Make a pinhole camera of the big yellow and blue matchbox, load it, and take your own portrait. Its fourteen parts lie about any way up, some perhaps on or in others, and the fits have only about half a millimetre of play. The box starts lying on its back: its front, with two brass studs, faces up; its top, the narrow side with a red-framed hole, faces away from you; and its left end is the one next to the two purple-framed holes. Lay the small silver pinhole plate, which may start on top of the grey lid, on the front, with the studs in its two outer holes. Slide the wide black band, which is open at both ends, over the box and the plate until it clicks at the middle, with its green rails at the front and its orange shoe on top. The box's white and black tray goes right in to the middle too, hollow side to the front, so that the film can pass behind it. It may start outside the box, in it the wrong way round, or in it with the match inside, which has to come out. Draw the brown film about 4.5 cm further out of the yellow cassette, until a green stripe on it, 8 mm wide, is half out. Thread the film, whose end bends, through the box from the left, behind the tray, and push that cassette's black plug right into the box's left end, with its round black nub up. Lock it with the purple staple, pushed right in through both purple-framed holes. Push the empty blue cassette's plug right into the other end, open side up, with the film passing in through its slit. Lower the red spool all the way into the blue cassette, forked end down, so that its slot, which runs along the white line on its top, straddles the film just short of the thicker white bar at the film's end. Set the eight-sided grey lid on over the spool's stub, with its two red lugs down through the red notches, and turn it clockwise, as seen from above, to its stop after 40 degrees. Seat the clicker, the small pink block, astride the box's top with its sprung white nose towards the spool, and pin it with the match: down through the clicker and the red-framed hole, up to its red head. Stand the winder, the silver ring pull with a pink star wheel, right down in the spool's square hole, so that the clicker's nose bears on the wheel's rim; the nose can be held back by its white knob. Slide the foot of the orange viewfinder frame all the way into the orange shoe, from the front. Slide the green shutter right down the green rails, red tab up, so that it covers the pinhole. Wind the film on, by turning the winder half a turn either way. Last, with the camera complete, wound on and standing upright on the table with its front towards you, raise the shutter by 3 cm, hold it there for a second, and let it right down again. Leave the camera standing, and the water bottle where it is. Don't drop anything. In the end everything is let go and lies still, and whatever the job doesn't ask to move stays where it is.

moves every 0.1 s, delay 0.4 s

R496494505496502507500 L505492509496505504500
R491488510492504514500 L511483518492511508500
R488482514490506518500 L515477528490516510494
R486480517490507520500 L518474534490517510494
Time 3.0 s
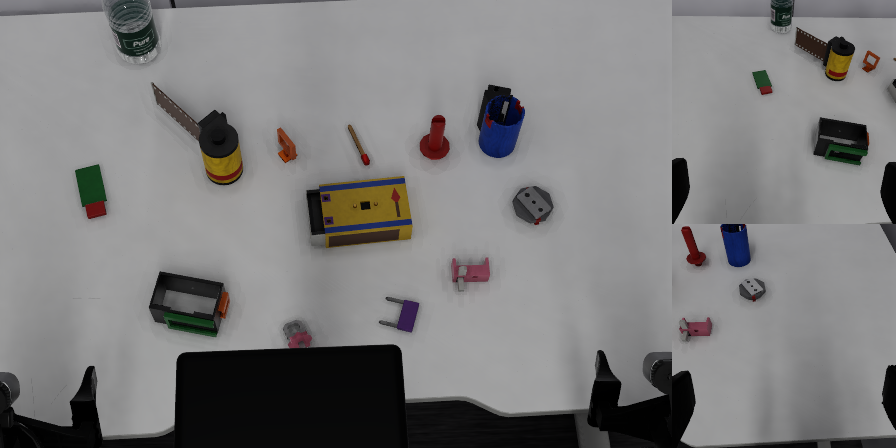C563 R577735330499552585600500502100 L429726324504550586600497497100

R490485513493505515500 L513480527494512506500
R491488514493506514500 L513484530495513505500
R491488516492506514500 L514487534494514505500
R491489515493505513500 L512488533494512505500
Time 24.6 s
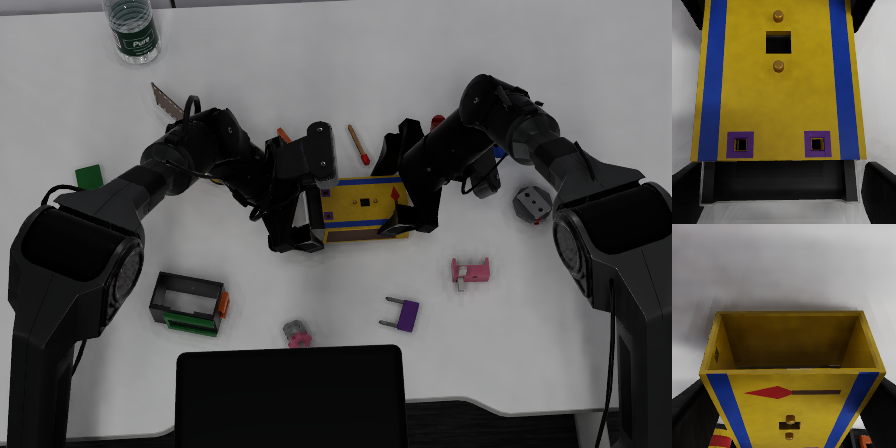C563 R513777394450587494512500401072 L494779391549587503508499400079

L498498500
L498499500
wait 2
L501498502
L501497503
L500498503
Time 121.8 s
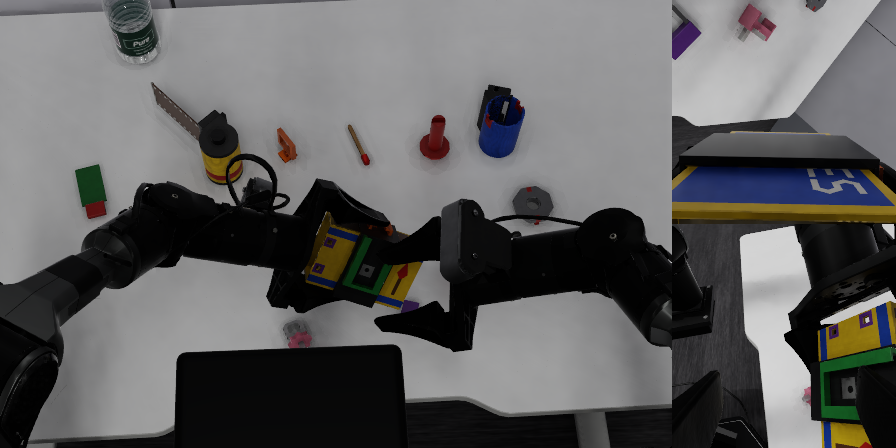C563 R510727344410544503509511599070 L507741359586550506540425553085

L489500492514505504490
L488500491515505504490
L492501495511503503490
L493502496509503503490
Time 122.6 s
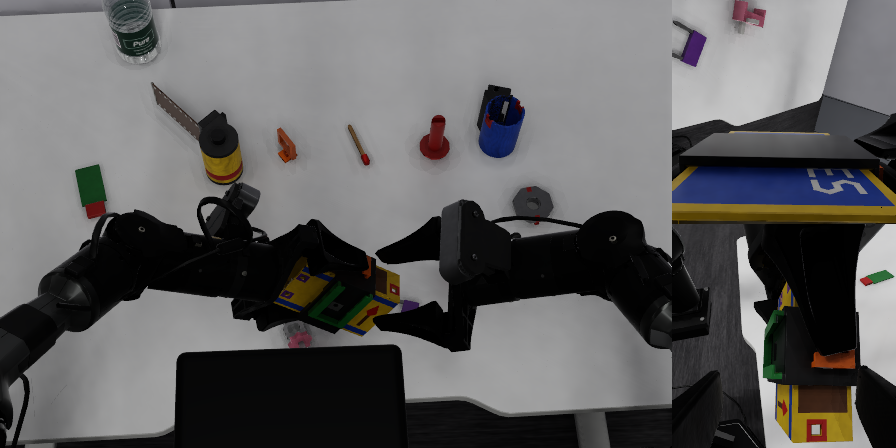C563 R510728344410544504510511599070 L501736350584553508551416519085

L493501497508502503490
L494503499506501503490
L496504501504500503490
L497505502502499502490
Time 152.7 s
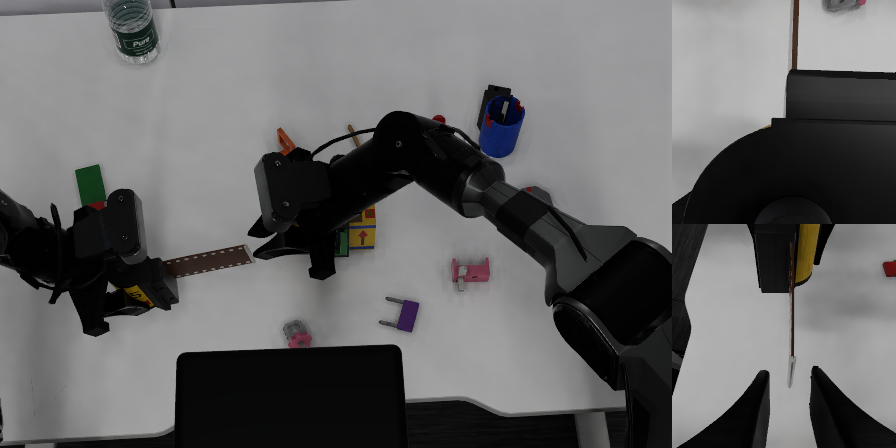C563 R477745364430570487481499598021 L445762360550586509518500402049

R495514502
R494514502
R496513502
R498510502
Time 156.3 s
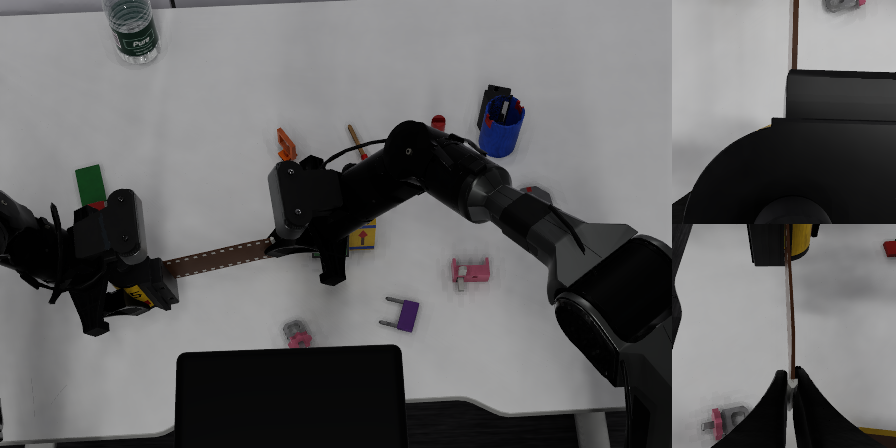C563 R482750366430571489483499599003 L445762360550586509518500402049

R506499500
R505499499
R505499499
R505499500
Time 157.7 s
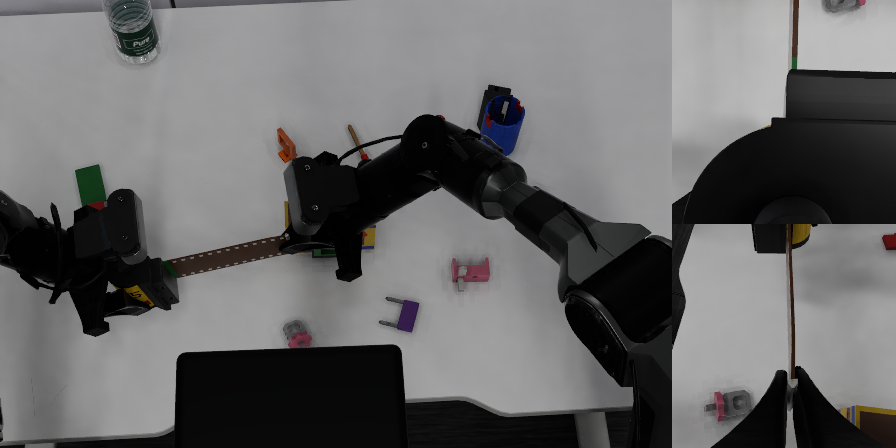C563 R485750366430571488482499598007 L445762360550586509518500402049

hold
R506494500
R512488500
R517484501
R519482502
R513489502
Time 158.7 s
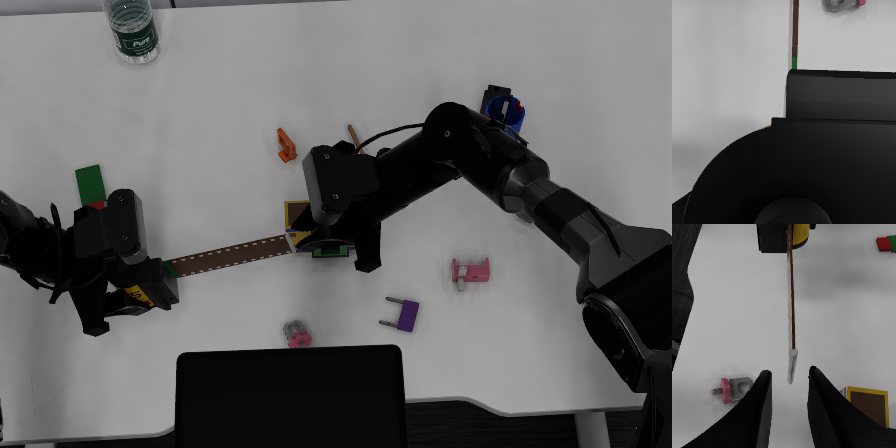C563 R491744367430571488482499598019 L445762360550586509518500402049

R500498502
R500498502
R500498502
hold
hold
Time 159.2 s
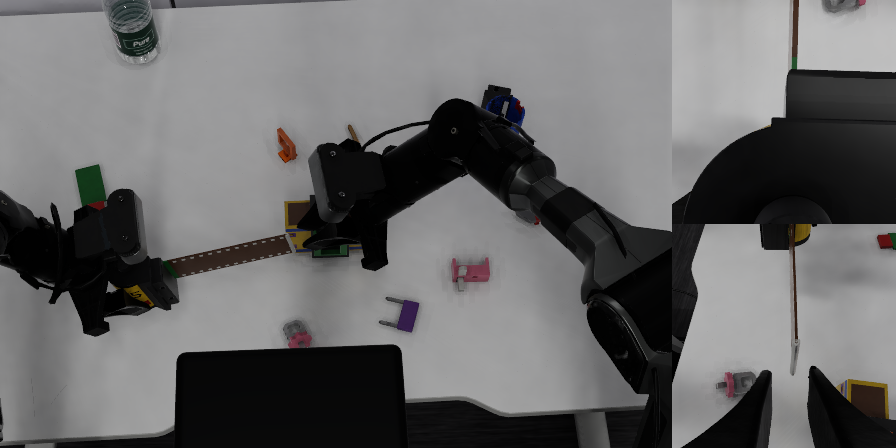C563 R491744367431571487482499598019 L445762360550586509518500402049

hold
hold
R500499502497503500500 L495505513500502502490
R501497504495507500500 L490510526500504504490
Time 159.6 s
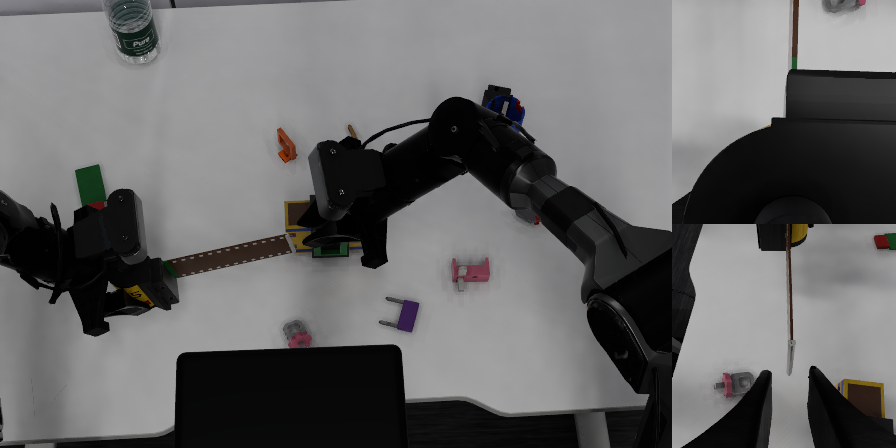C563 R491744367430571488482499598019 L445762360550586509518500402049

R502496505493510500500 L486514535500506506490
R503498505491511500506 L484519535500506507490
R503500505490512500506 L485524533500507506490
R503501506489512500500 L485527532500506506490
R501501504492508500500 L489520523501505505490
R501502504492508500500 L489522522501505505490
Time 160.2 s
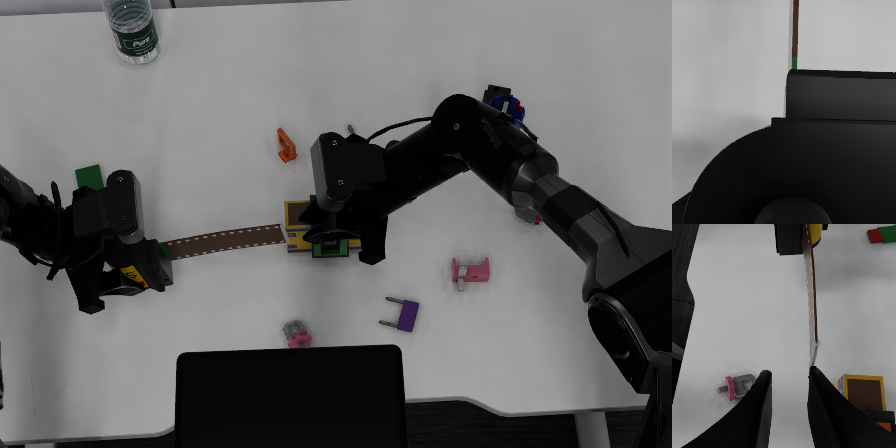C563 R492743368430570489491506599021 L441766370546588507514500401049

R502503504491509500500 L489526523501505505490
R502504504489511500500 L488532527501506505490
R501505503491509500500 L490524520502505505490
R502506504488511500500 L494513511502503503490
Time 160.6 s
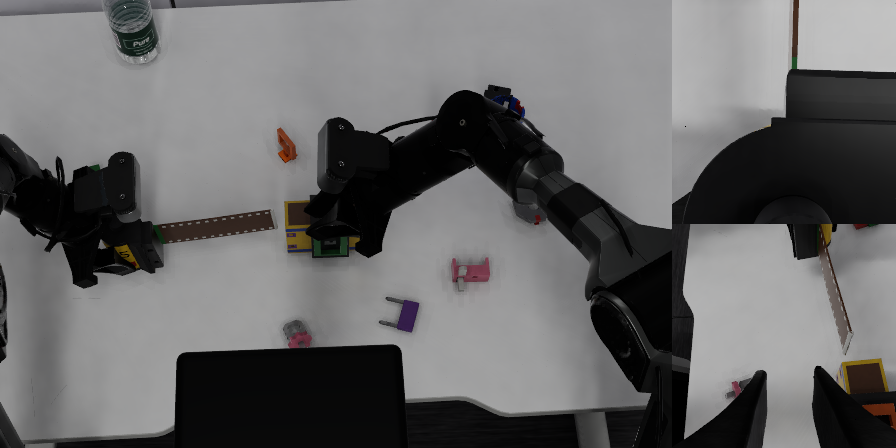C563 R493742370429570491502515599024 L437774378543590503510498401049

R503507505485514500500 L497504505502502502490
R504508506482517500505 L498501503502502502490
R504508506481518500505 L498501503502502502490
R504509506481518501500 L498501503
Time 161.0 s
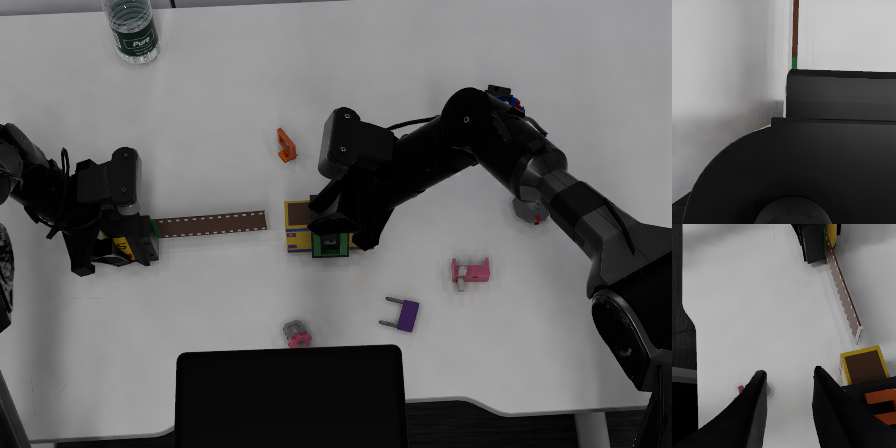C563 R494742371429570492512524596024 L435782383540592501507498400049

R504509506480518501500 L497501503
R504510505480519501500 L498501502
R504511505480519500500 L498501501
R504512504480518500505
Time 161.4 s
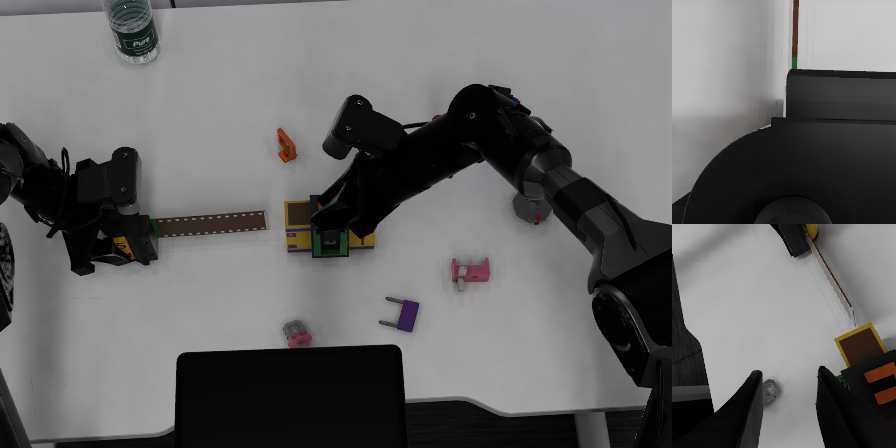C563 R495743374428570494531540586028 L434782384540592501507498400049

R505512505480518500505
R505512505480518500505
R505512505480518500500
R505513504479518501500
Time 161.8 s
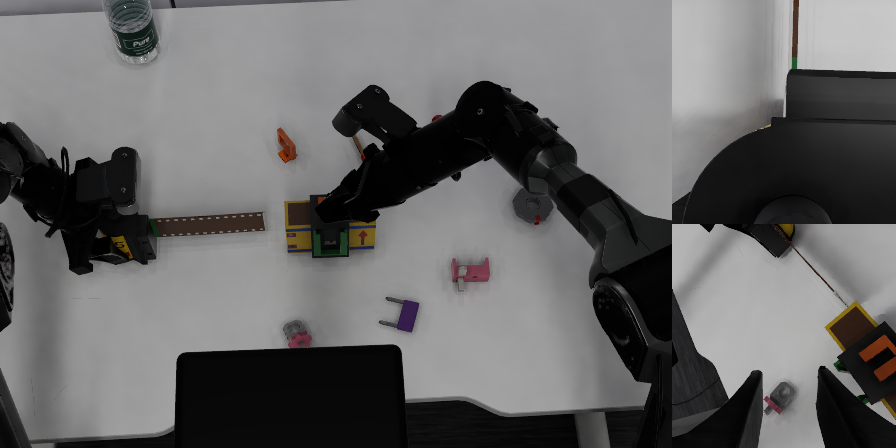C563 R497744375428569495546553571029 L434782384539592501506499400049

R505513503479518501500
R506512503479519501500
R506512503480518500500
R506512503480518500505
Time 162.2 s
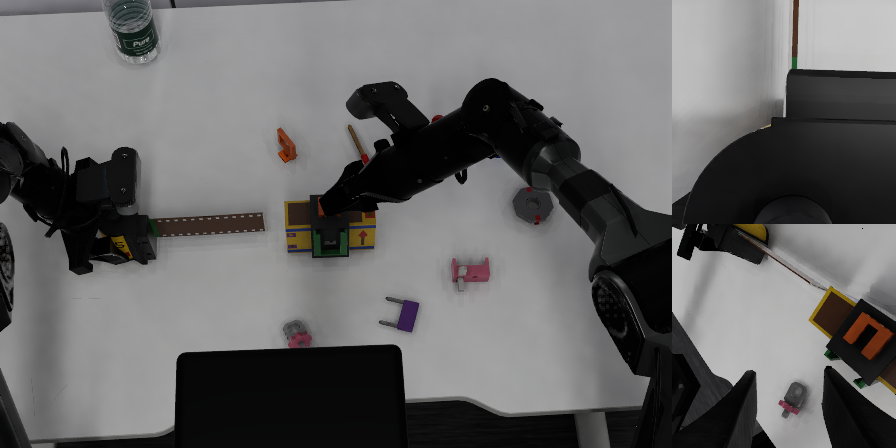C563 R499746378428569496559564549034 L434782384539592501505499400049

R505513503480518500505
R505513503480518501500
R506513503479518501500
R506513503479518501500
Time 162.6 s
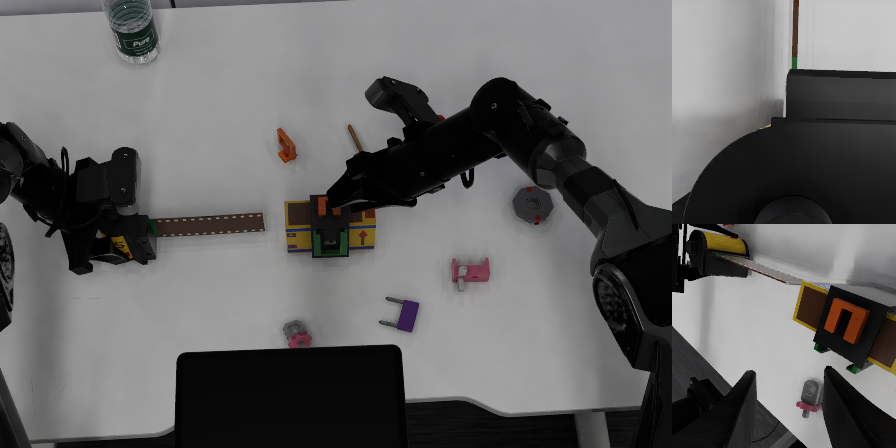C563 R501748380428569497568571519036 L434782384539592501505499400049

R506513503480518501500
R506512502480518501505
R506512502480518501505
R506513503480519500500
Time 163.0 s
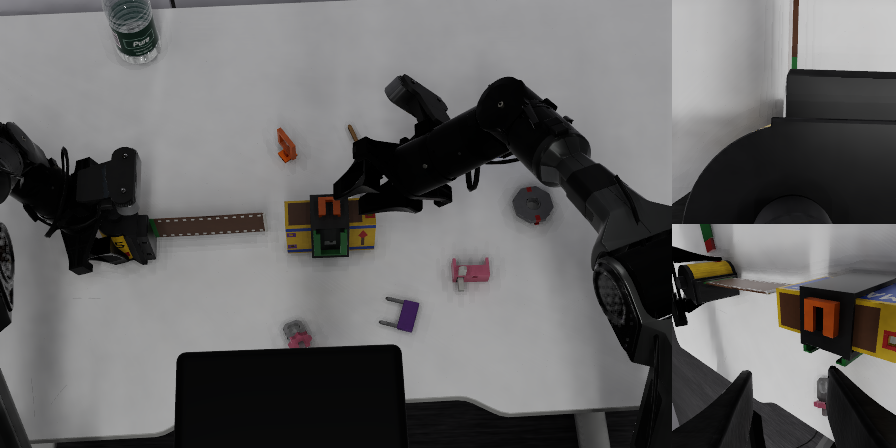C563 R503750382428569498569572491038 L434782384539592501505499400049

R506513502479518500500
R507513502479518501500
R507513502480518501500
R507513502480518501505
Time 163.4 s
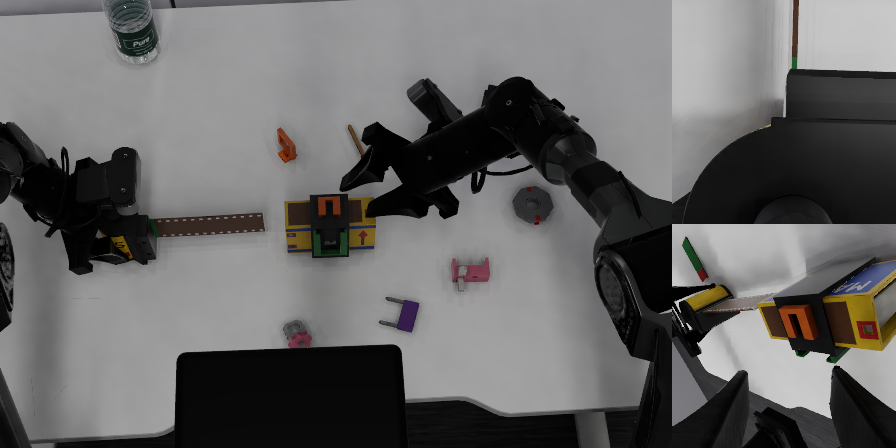C563 R505752384428569499566568467042 L434782384539592501505499400049

R506514501479518501505
R506515500479518501500
R506515500479518501500
R507515499479518501500
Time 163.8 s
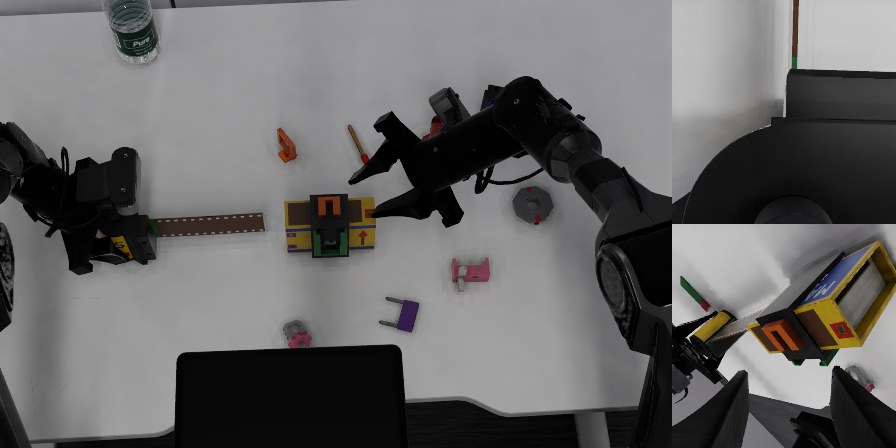C563 R508754385428570500555556439045 L434782384539592501505499400049

R507514499479518501500
R507515499479518501500
R506515499479518501500
R506515498479518501500
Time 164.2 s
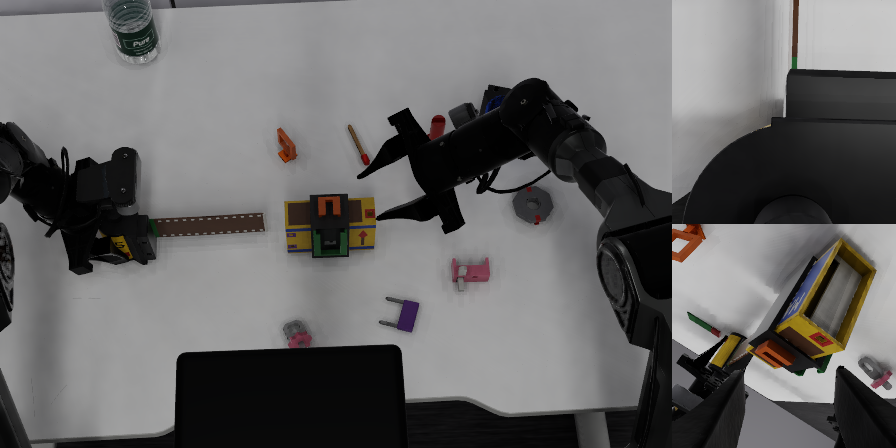C563 R510757387429570500541541419047 L434782384539592501505499400049

R506515498480517501500
R504512498485512501500
R503513497487509500500
R503513496488508500500
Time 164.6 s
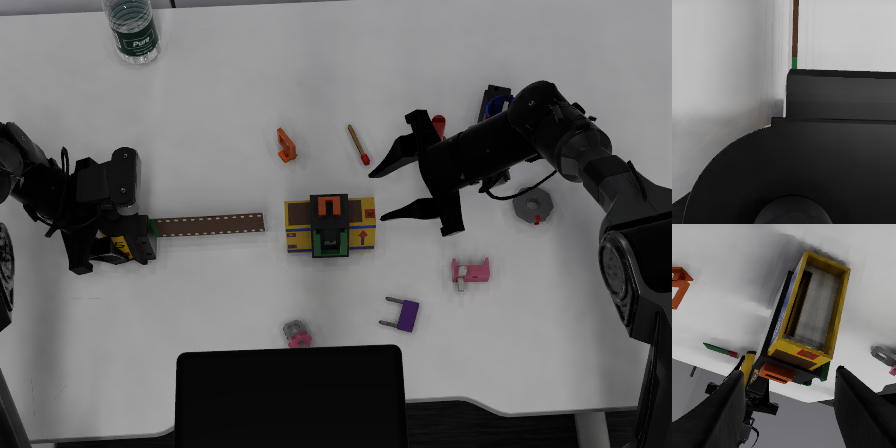C563 R513760387429571499524524406047 L434782384539592501505499400049

R503514495488508500500
R503515494488508500500
R502512494490506501500
R501510495493504501500
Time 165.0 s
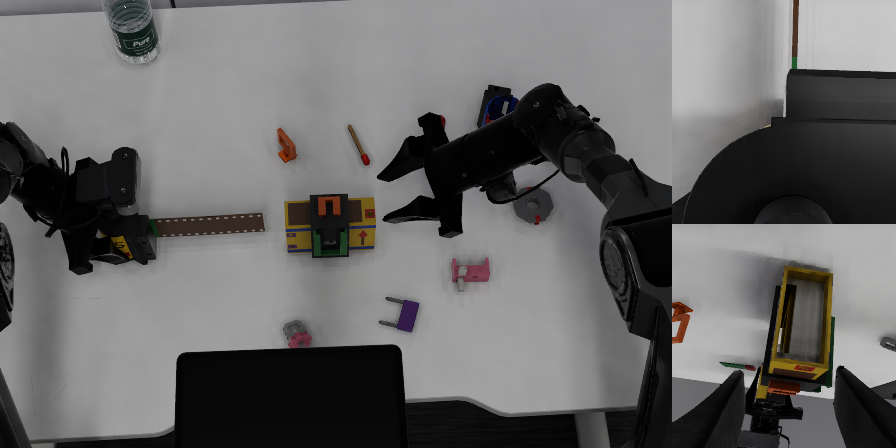C563 R514762388430571499513511401047 L434782384539592501505499400049

R499507496496502501500
R499507496497501501500
R499507496497501500500
R499507497497501500500
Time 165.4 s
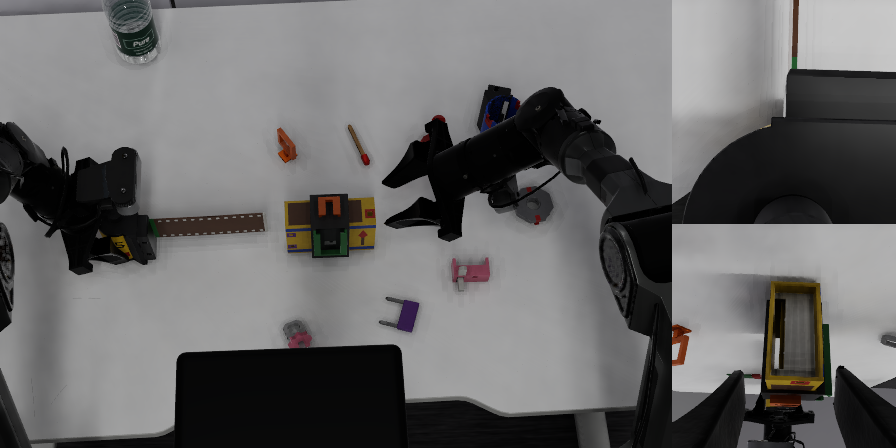C563 R516764387430571498506503400047 L434782384539592501505499400049

R499505498
R499503498
R499502499
hold
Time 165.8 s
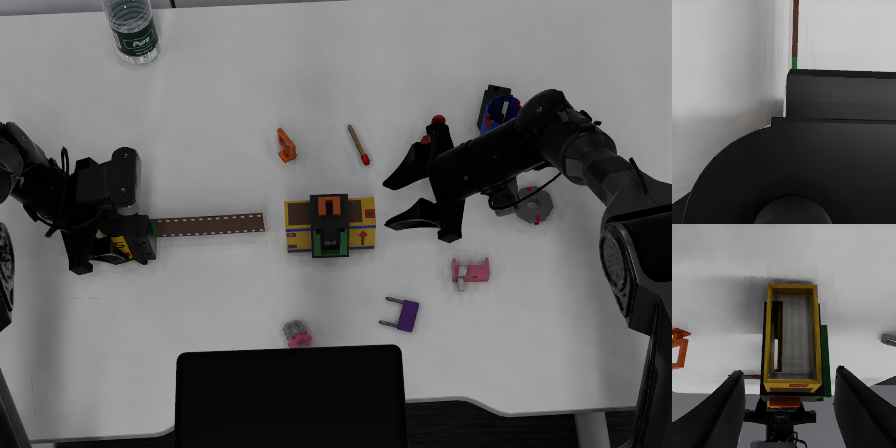C563 R516765387430571497506502400047 L434782384539592501505499400049

hold
hold
hold
R495506500
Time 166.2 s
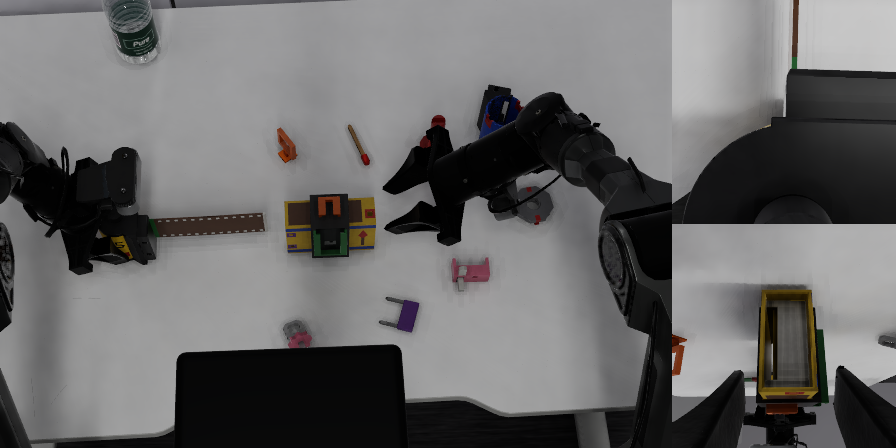C563 R516765386430571496505500400047 L434782384539592501505499400049

R491512501
R491512501
R491512501500499500500
R492510501
R493508501
R494506503
R494505503
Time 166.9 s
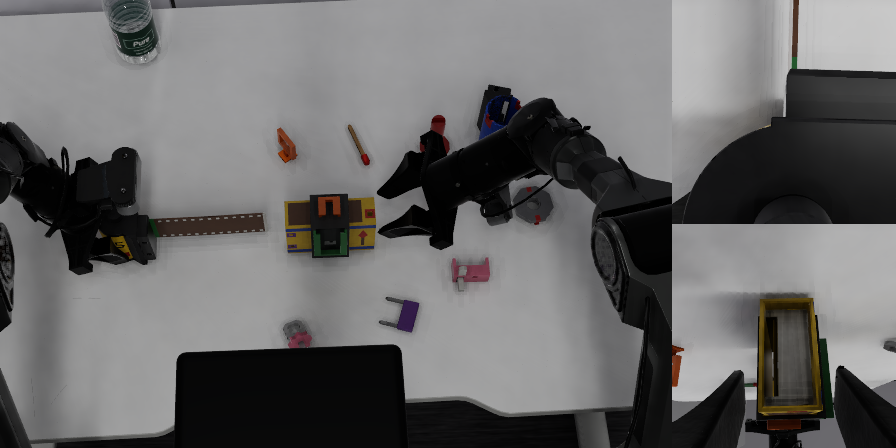C563 R513769386430571496504498400047 L434782384539592501505499400049

R494506503
R493506503
R495504503
R497502503
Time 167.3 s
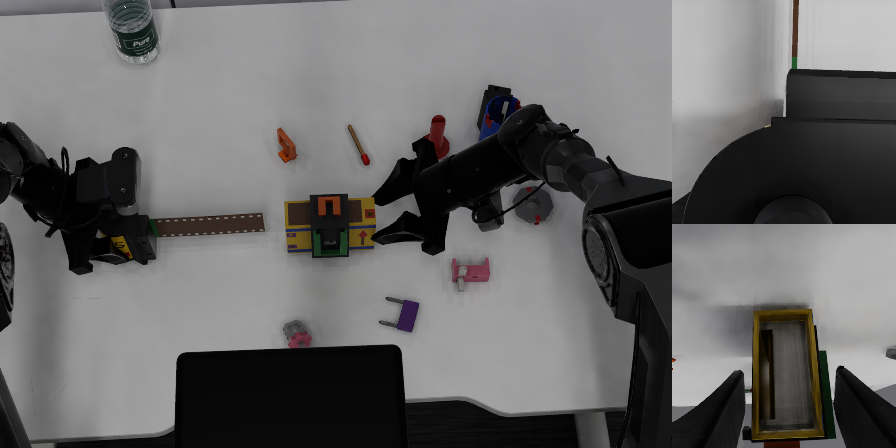C563 R512772386430571495504497400047 L434782384539592501505499400049

R498500503
R499499503
R499499502
R499499502
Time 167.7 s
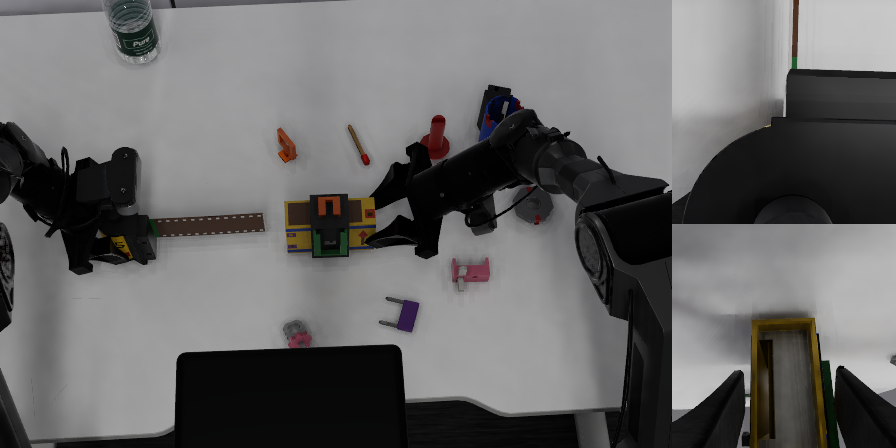C563 R510774385430571495504497400047 L434782384539592501505499400049

R499499502
R499499502
R500499502
R500499501
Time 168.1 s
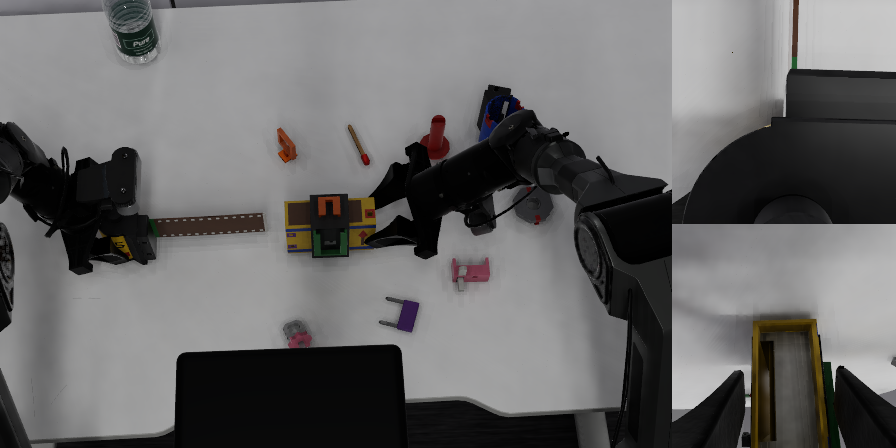C563 R510774386430571495505498400047 L434782384539592501505499400049

hold
R500499501500500500477
R500499500500500500477
R500499500500500500488
R500500500500500500489
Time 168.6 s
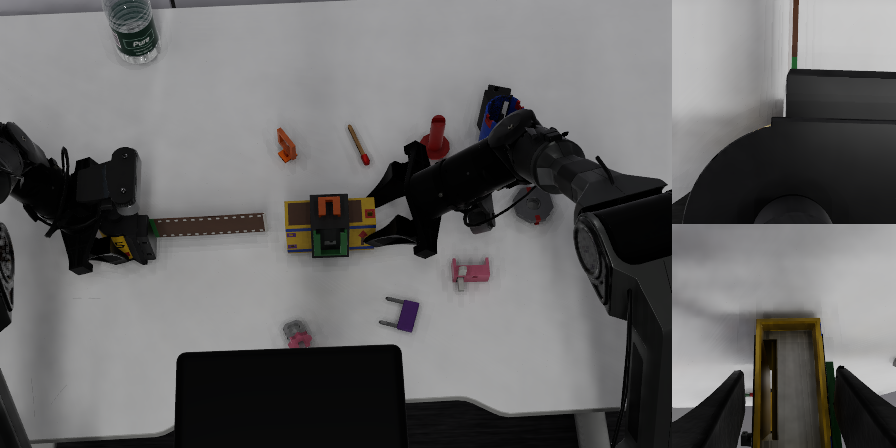C563 R510774386430571496505499400047 L434782384539592501505499400049

R500500500500500500489
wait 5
L503500500
L507500500
L509500500
L511499500499500499490
L511499500
L511500500
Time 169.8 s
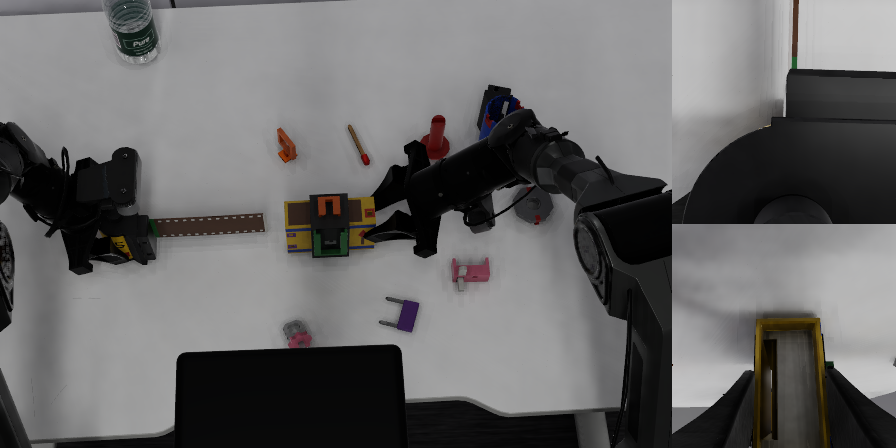C563 R510774386430571496505499400036 L434782384538592501505500400049

L510500500
L509500500
L509500500
L509500500
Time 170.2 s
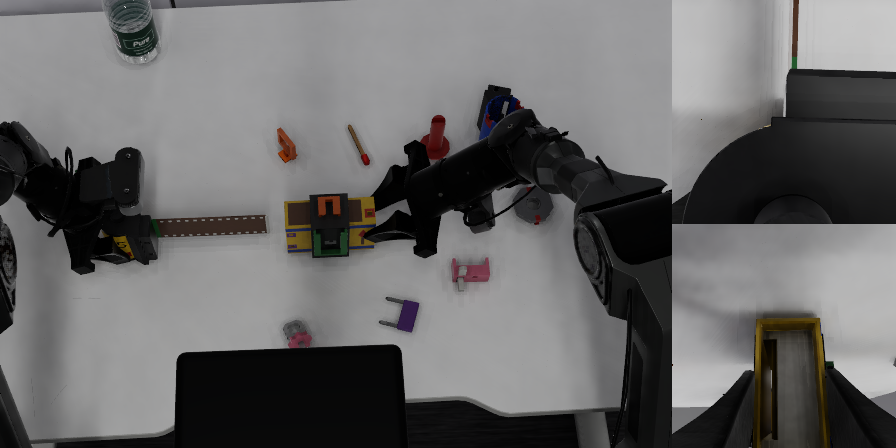C563 R510774386430571496505499400036 L435782384538593501505500400049

L507500500
L505500500
L503500500
hold
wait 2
